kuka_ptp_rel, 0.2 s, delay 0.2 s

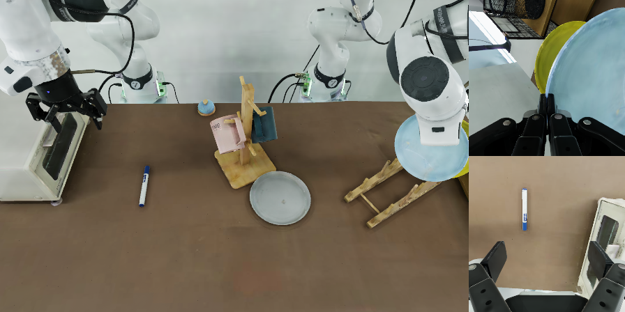R joints 5 -2 -3 -100 1 100 -2, 558 -374 315, 3 1 -100, 7 -100 -1, 88. L joints -10 16 1 -85 40 74 -30, 545 513 310, -33 67 -67, 29 -60 -74, 3. Camera 1066 -35 892, -59 2 -81, 3 100 1

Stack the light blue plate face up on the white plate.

L: PTP_REL {A1 0.02, A2 -0.07, A3 -0.04, A4 -0.14, A5 -0.02, A6 0.04, A7 -0.07}
L: GRIP(0.0)
